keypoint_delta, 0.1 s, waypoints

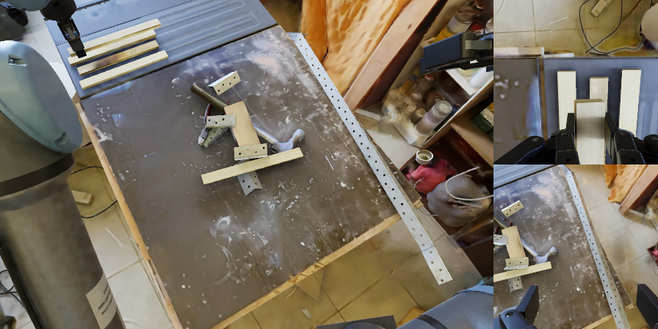R 295 340 319, -6 87 49, 99 1 11, 87. L -385 681 646, 0 100 -2, -50 2 86, 28. Camera 779, 5 90 44, 100 -6 0

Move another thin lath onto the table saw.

R500500500496500500504500500 L483555511514500477487501524
